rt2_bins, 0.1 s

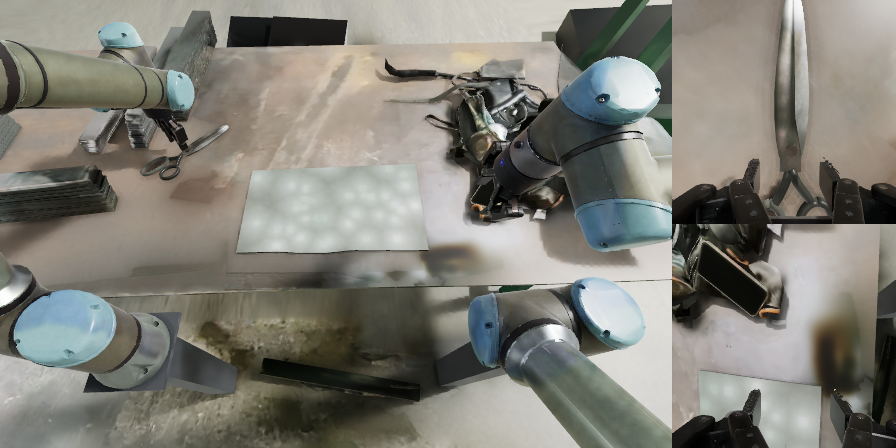R 226 -294 231, 26 -1 -97, -97 1 -26, 60. L 574 455 55, 0 0 -100, -67 -74 0, 52. Camera -139 6 745, 52 -1 -86, -3 -100 0

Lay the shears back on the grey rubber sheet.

0 128 128 128 128 128 128 81 128 128 122 128 128 128 103
